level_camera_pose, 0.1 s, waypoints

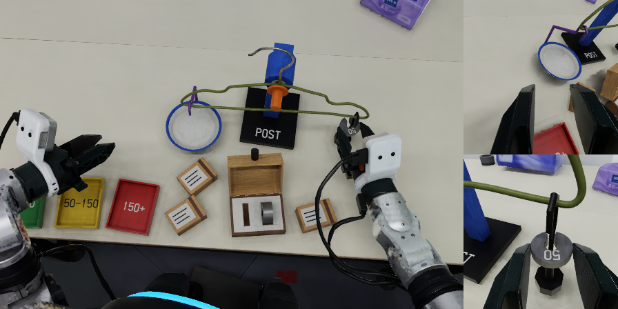R 200 636 282, -20 23 95, 98 0 21, 34. L -196 580 236, 63 43 64, 77 -36 -52, 29. Camera 712, 0 94 35, 100 0 0
R550659321480523595598500521034 L451645309563543564577464448029

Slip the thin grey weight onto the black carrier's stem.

R550665320480522595598500521023 L451645309563543565578464448030
